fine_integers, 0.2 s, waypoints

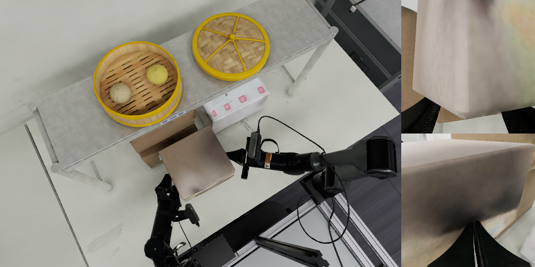R 258 -12 165, 65 72 -24, 74 -67 1, 0. L 268 198 180, 72 -54 -43, -51 0 -86, 62. Camera 114 180 1099, 26 -16 -95, -52 -86 0
25752,-1163,16543,-19574,-8830,-15447,0,26814,19846,17996,-14017,19701,-14466,6187

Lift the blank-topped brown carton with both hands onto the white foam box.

25091,-2861,22726,-17746,-8831,-16577,0,24878,13412,21790,-12209,20888,-16307,6311
